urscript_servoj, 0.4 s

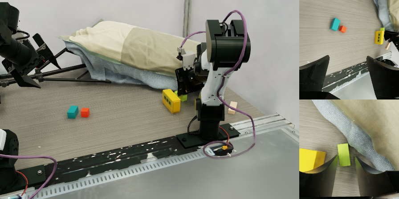R joints -22 58 13 7 -25 -20, 264 -344 37, 82 13 -56, 17 -99 2, 43. L joints -23 49 52 -45 13 -39, 207 155 210, 58 -48 -66, -1 -81 58, 87. Camera -699 160 580, 83 -31 -47, -35 -94 0
servoj([-0.3838, 1.0142, 0.2295, 0.1255, -0.4354, -0.3406]) # right
rq_move(129) # right
servoj([-0.3957, 0.8604, 0.9127, -0.7780, 0.2231, -0.6880]) # left
rq_move(1) # left

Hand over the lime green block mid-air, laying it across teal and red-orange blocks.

servoj([-0.3595, 1.0733, 0.1810, 0.1747, -0.4020, -0.3121]) # right
rq_move(152) # right
rq_move(2) # left
